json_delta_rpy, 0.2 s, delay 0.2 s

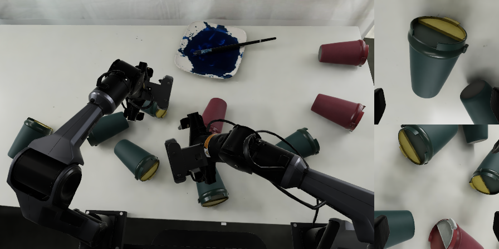R 198 48 208, 26 49 -83, 86 26 43, 100. L 373 201 150, 29 11 -95, -95 16 -27, 100. Camera -2 -13 843, 38 10 -92, 6 -99 -8

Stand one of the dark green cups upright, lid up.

{"right": {"position": {"x": -0.6, "y": -1.3, "z": -0.5}, "rotation": {"roll": 0.2, "pitch": -0.1, "yaw": 0.1}}, "left": {"position": {"x": 5.8, "y": -0.2, "z": -9.3}, "rotation": {"roll": 1.4, "pitch": 1.1, "yaw": -1.6}}}
